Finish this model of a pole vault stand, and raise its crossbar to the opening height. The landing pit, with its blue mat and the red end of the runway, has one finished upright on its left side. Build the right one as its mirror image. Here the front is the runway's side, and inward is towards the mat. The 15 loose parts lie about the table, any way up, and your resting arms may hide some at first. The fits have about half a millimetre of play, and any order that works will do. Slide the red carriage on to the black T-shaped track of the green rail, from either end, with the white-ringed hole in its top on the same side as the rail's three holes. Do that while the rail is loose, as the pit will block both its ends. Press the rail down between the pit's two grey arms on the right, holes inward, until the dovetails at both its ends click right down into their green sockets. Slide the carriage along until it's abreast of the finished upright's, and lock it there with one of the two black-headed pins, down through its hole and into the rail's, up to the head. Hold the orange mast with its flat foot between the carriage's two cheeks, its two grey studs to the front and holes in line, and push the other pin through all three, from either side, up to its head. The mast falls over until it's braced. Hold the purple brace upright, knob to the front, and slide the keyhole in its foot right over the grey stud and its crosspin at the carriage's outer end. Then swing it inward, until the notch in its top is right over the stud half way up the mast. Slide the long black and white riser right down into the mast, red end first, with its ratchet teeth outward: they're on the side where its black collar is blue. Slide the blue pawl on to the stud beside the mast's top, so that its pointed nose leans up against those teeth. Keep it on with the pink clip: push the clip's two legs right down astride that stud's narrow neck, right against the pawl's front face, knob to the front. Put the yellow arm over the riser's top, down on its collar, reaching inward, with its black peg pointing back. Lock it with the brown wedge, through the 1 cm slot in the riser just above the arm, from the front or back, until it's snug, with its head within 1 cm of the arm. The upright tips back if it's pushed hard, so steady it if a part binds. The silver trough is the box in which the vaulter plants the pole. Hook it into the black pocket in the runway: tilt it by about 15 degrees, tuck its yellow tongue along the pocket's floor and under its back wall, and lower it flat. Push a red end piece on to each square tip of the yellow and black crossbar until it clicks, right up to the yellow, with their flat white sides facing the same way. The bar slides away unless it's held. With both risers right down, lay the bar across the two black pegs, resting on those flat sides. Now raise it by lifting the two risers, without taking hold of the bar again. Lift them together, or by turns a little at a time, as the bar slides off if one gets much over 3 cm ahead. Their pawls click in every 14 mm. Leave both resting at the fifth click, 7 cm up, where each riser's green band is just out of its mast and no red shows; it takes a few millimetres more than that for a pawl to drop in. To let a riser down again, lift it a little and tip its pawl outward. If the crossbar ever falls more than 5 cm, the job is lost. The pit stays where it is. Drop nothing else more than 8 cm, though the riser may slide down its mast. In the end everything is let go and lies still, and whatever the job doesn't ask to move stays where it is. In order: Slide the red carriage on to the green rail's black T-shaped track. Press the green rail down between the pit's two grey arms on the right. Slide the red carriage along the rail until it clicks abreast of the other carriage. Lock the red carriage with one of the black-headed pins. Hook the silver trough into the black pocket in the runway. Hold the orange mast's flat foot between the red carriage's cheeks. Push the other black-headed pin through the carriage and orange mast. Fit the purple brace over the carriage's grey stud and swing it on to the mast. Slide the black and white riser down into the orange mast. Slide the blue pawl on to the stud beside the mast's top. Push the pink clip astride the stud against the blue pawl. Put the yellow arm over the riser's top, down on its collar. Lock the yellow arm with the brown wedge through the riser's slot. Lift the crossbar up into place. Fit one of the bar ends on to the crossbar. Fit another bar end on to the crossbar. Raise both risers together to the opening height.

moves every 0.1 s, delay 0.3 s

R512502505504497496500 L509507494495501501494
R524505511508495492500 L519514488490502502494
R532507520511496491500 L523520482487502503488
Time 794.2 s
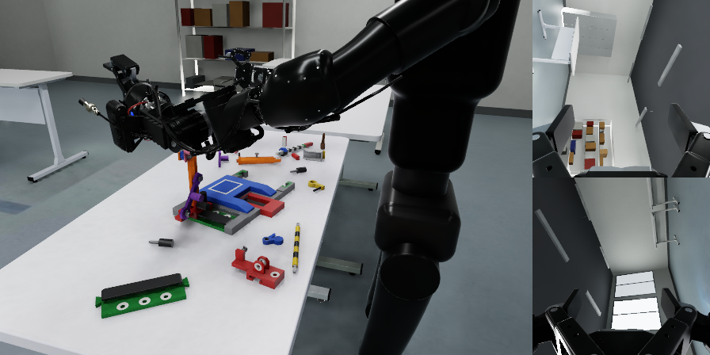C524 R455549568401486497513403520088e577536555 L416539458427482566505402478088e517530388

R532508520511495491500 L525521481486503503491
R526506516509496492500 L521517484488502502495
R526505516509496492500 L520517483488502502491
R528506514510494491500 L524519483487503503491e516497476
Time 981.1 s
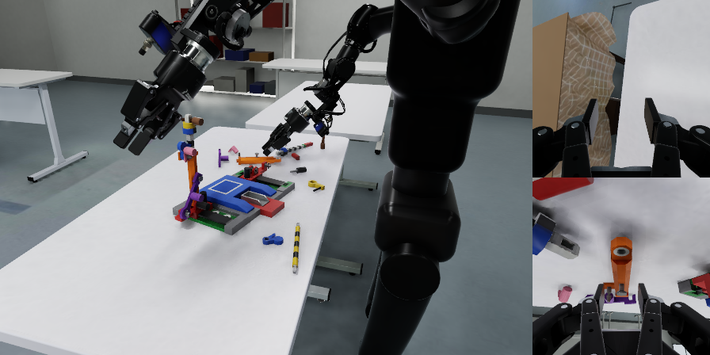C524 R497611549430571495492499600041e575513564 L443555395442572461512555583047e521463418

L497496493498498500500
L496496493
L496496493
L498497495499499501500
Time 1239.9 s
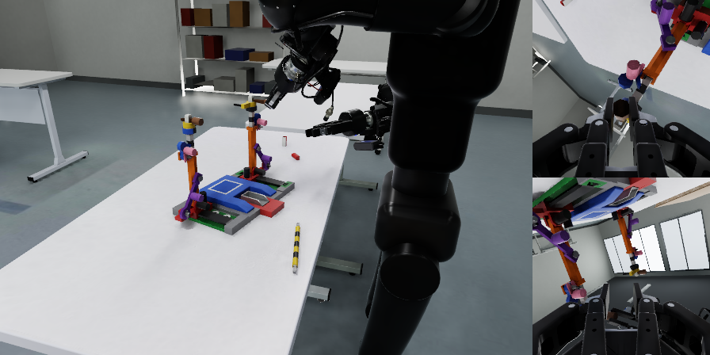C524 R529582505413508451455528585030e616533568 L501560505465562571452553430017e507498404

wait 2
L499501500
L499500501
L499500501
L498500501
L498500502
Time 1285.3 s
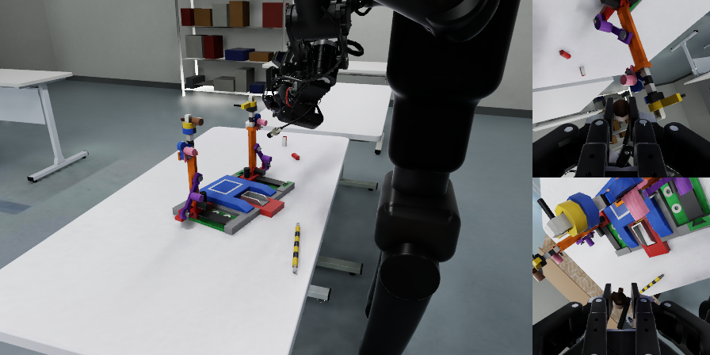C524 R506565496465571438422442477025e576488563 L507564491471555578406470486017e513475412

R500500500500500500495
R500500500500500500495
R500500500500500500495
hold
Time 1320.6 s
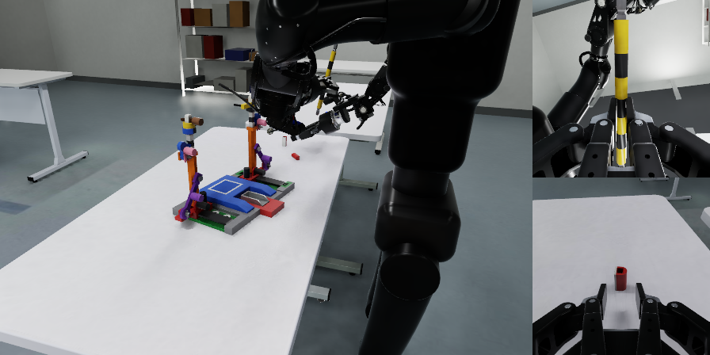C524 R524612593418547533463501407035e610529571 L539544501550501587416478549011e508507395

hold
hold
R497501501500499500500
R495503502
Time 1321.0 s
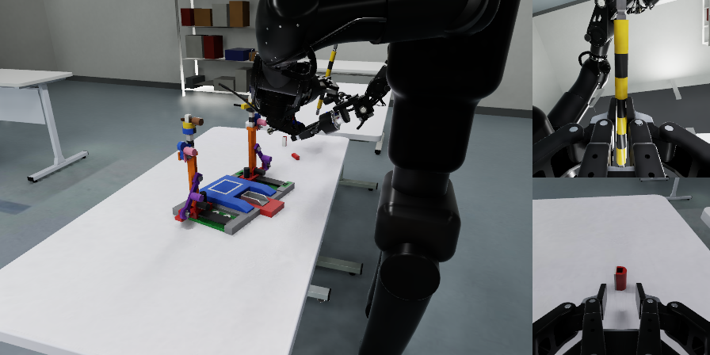C524 R524612593418547533463501407035e610529571 L539544501550501587416478549011e508507395

R494503502500499500500
R493503501
R492502502500499500500e501508496
R492502501e503509496
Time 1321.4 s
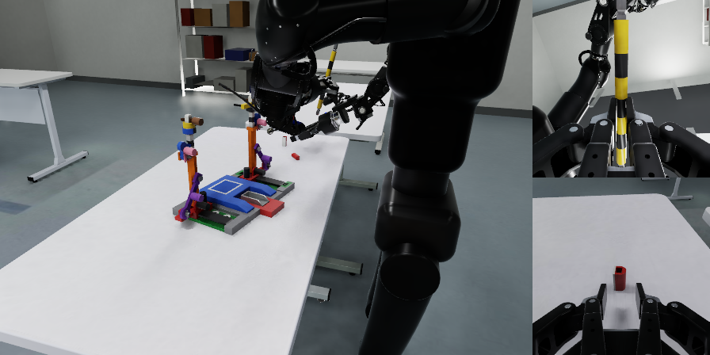C524 R523613593418548531465501406035e610530570 L539544501550501587416478549011e508507395

R497506501500499500500
R496506501500498500500
R495504502
R494503502
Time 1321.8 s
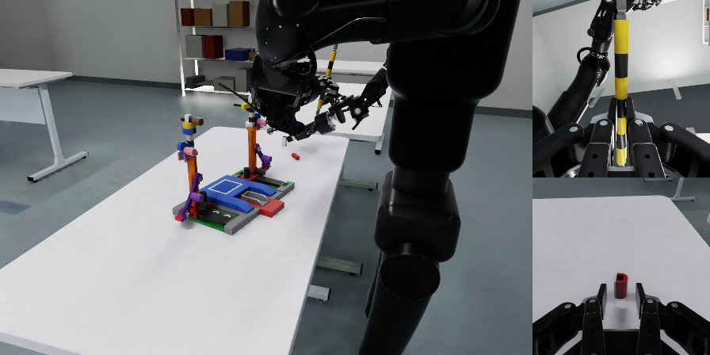C524 R520614594417547530466501406035e609533569 L539544501550501587416478549011e508507395

R492503501
R491502501
R492502501
R492502502
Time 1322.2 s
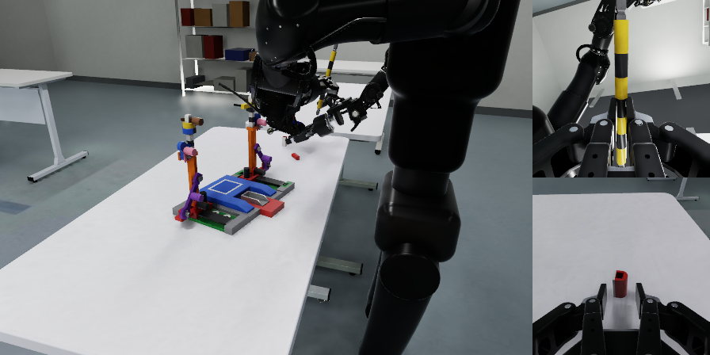C524 R518616595417547530467501406035e608535568 L539544501550501587416478549011e508507395

R492502502
R494501501e500506496
R497500500e503504498
R502503499
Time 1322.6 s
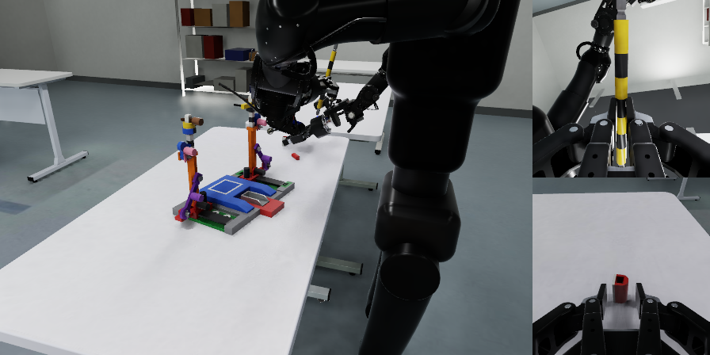C524 R516618596417547530467501406035e606537567 L539544501550501587416478549011e508507395

hold
hold
R500500500500499500464
R500500500500499500464
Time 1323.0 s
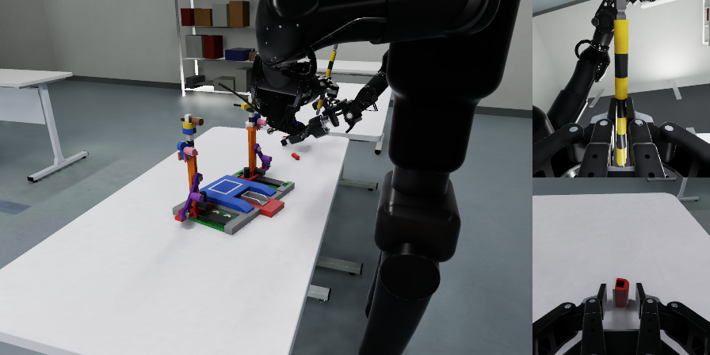C524 R515617596417547530467501406035e606538566 L539544501550501587416478549011e508507395

R500500500500500500478
R500500500500500500484
R500500500500500500484
R500500499500500500484
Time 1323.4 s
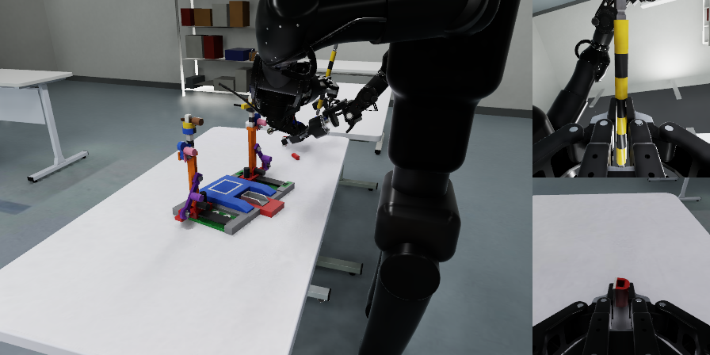C524 R515617596417547529468501405017e606538566 L539544501550501587416478549011e508507395

hold
hold
hold
hold
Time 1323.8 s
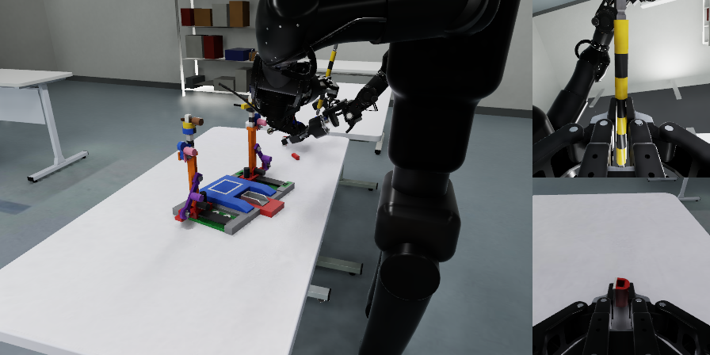C524 R515617596417547529468501405017e606537566 L539544501550501587416478549011e508507395

R500487500
R500474500
R498471491494500500490
R497475478488500501490
R496482470485499502490
R498489469484499501490
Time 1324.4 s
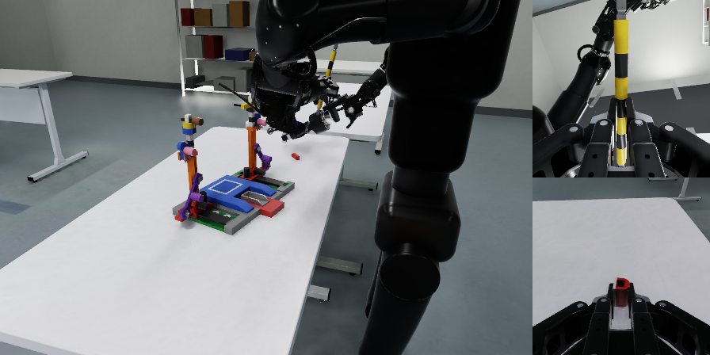C524 R515611593417549527468497405017e609533569 L539544501550501587416478549011e508507395

R500494480489500501490
R498494479489500501490
R498494470485500501490
R498494477490499501490
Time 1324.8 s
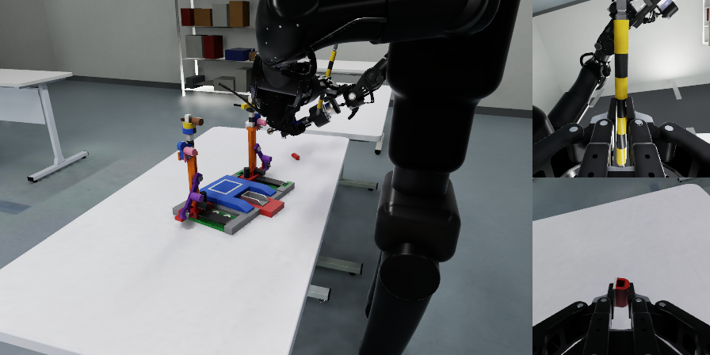C524 R513606581416551516469477408017e612528571 L539544501550501587416478549011e508507395

R499495478490499501490
R497493471485500501490
R498496478489500501490
R498495478489500501490
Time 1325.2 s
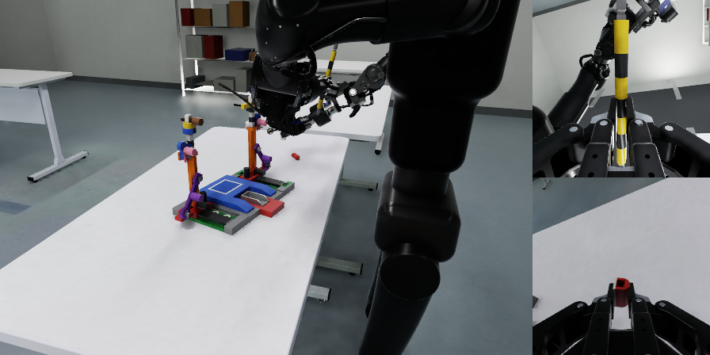C524 R513604570415552506470461413017e613528571 L539544501550501587416478549011e508507395

R497494469484500501490
R497495475489499501490
R498496476489499501490
R497494469484500501490
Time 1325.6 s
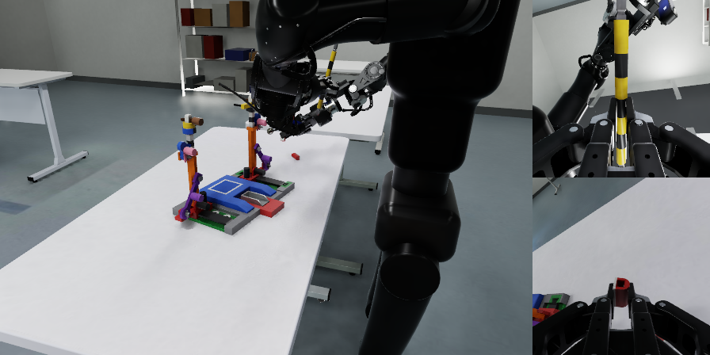C524 R511602559414551495470443423017e614528571 L539544501550501587416478549011e508507395

R498496476489500501490
R498495475489499501490
R497493468484499501490
R497495475489499501490
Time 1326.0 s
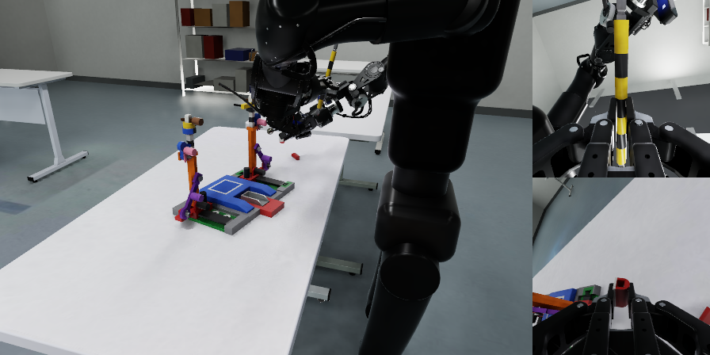C524 R511600549414549486472431433017e615530570 L539544501550501587416478549011e508507395

R497496476489500501490
R496493469484500502490
R498495475488499501490
R498496475489500501490
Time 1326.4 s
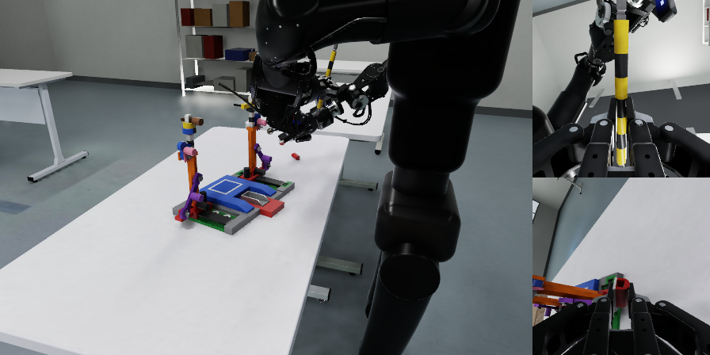C524 R510598538413545478473420447017e614533569 L539544501550501587416478549011e508507395

R496493469485500501490
R498495474488499501490
R497494476488500501490
R497494469484500501490
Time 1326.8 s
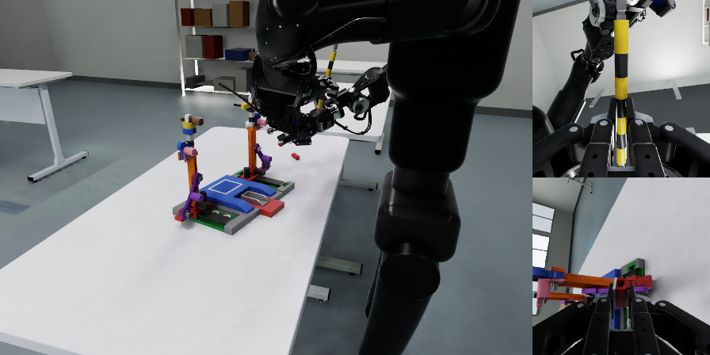C524 R509596526413538469474410464017e614537567 L539544501550501587416478549011e508507395

R498496475489499501490
R498496476489500501490
R496493470484500501490
R498495475488499501490
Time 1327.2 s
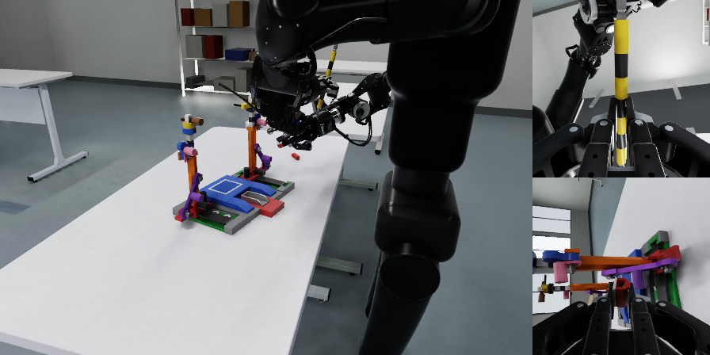C524 R508594516413531462476405479017e613542563 L539544501550501587416478549011e508507395

R497495476489500501490
R497494470485500501490
R498495476488500501490
R498497479489500500490
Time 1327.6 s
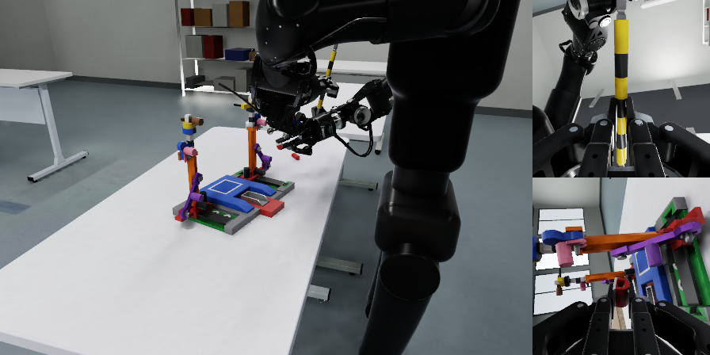C524 R507591506412522457477403496017e612547559 L539544501550501587416478549011e508507395

R497496477488500500490
R497495476489499501490
R499497484493499501490
R499499488494500500490
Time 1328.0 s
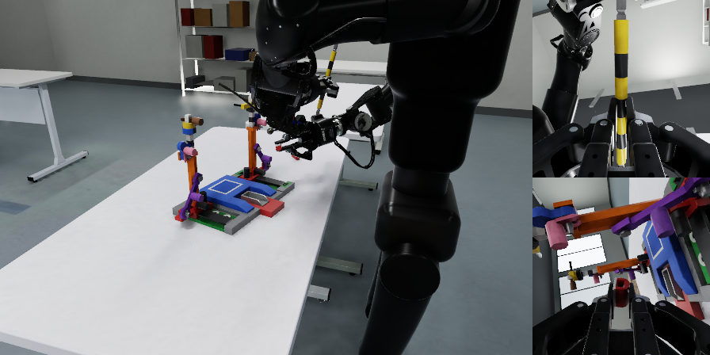C524 R506589495412513454478403514017e610552554 L539544501550501587416478549011e508507395

R499498488494500500490
R499498488494500500490
R499499490495500500490
R500499491496500500490
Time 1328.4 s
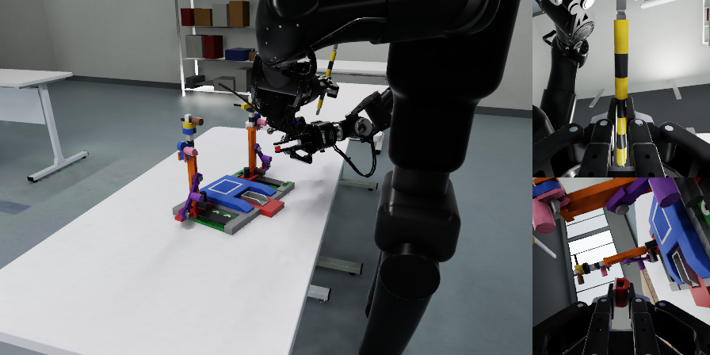C524 R506588489413507452479405523017e609555550 L539544501550501587416478549011e508507395

R500499492496500500490
R499499492496500500490
R499499492496500500490e503507489
R500499495e505506491
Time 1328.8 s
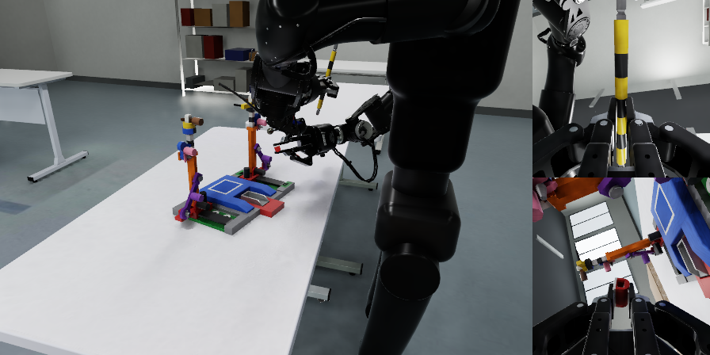C524 R505587486413504452480406529017e609557547 L539544501550501587416478549011e508507395

R500501498
hold
hold
hold
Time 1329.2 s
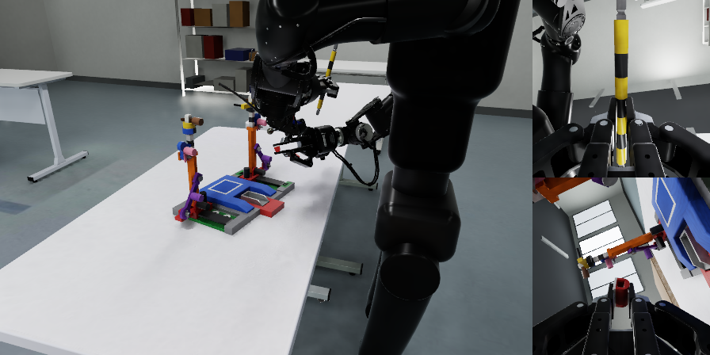C524 R505587484413503451480407532017e610558545 L539544501550501587416478549011e508507395

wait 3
R504506507508499501490
R507511513515498503490
R508511518518499504490
R507509518518499504490
R507507518518498504490
